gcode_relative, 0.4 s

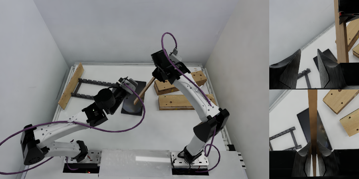R 378 -116 324, 73 -6 -68, -44 -80 -41, 8. L 287 33 387, 86 -50 9, -42 -80 -44, 32. Camera -178 -6 972, 57 2 -82, 2 -100 -1

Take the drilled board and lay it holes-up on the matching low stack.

T1 G91 G1 X40.9 Y-36.9 Z7.8 A-16.9 B-2.7 C15.1 S0.0
T2 G91 G1 X41.2 Y107.9 Z-21.4 A-2.5 B7.8 C7.1 S31.9
